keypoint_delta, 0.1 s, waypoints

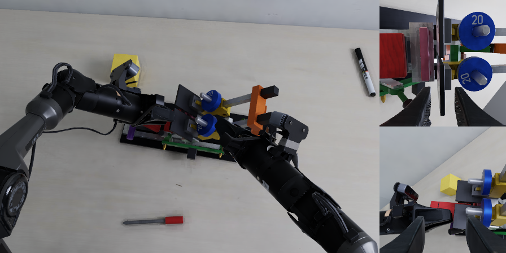R 74 701 307, -51 37 78, 63 77 5, 39. L -55 803 380, 78 63 5, 63 -77 -12, 24. Camera 951, 0 91 41, 100 0 0

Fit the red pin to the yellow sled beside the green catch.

R492559469449512436463492488 L500499501503497498497504499
